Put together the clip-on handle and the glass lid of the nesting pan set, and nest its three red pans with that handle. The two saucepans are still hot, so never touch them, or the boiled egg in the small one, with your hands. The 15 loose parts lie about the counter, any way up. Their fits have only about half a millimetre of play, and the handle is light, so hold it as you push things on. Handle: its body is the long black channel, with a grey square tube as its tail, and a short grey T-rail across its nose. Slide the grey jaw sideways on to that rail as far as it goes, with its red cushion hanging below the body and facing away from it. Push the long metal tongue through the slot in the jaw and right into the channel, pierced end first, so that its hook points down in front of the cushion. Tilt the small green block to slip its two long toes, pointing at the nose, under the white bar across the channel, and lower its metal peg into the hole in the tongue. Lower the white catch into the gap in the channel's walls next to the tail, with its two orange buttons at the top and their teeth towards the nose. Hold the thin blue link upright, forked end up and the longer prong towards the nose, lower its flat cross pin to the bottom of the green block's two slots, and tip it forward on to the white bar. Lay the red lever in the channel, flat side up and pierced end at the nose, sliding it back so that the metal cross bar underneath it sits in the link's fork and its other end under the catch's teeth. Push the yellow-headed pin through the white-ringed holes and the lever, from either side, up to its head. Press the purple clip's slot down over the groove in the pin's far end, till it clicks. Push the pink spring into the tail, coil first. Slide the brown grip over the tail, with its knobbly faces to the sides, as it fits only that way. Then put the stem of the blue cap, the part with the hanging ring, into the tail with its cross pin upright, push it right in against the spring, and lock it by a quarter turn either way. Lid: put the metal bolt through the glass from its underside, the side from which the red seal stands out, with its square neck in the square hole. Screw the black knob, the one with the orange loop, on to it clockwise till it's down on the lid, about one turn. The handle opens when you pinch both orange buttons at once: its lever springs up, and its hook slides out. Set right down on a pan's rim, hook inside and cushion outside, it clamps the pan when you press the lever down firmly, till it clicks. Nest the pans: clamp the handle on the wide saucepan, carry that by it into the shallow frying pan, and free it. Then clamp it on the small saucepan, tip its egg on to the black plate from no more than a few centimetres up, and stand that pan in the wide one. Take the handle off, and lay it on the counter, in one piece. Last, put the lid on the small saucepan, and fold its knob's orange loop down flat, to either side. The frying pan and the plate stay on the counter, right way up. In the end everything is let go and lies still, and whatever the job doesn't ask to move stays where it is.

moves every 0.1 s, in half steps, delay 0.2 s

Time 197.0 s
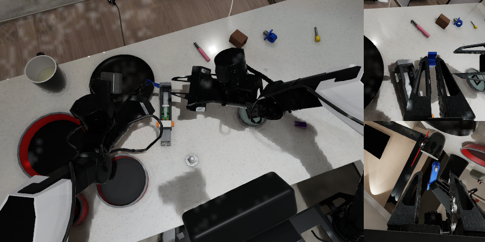C572 R494642320418546533487542410027 L482640321548527584583454468008

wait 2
R486506502
R475512506
R473516506498500499500
R479518504
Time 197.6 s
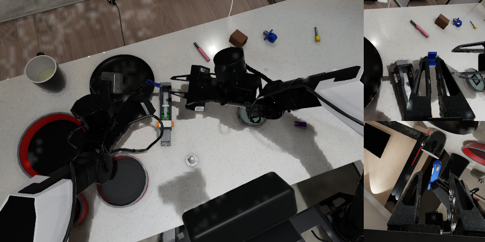C572 R491642320417545533487542410027 L483640321548527584583454468008

R483514503
R485514504
R492512503
R492512503
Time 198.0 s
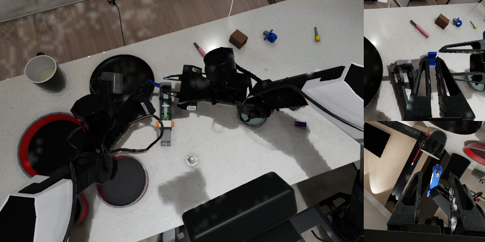C572 R487644322417545533487542410027 L483640321548527584583454468008

R490510502
R489510504
R493512501
R495510502
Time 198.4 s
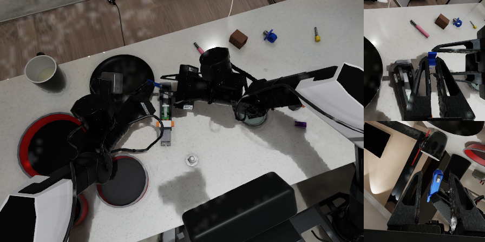C572 R486645322417545533487542410027 L483640321548527584583454468008

R497508501
R500504500
R500504500498500499473
R500504500498500499473
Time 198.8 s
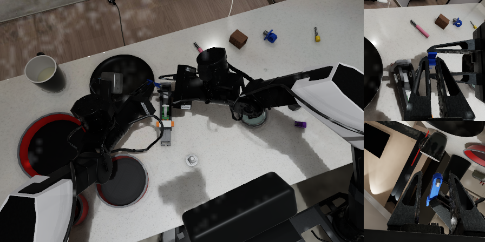C572 R485645323417545533487542410027 L483640321548527584583454468008

R500504500499500497486
R502504501499502497491
R502504501500502500491
R502504501500500500491
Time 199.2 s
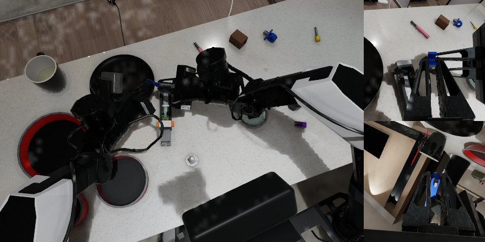C572 R485645322417546533487541410010 L483640321547527584583454468008

hold
hold
hold
hold
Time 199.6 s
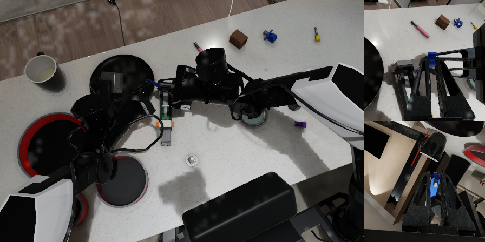C572 R485645322417546533487541410010 L482640321547527584583454468008

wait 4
L500500500500500500517
L500500500500500500517
L500500500500500500513
hold
hold
hold
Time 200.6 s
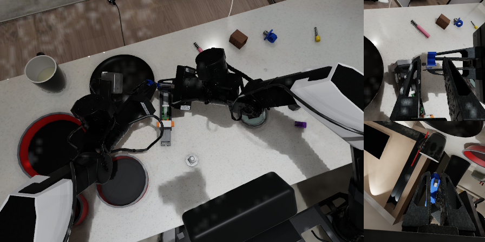C572 R485646322417546533487541410010 L482640321547527584583454468023

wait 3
L493498492
L486496483
L481492474
L477488474
L479490478
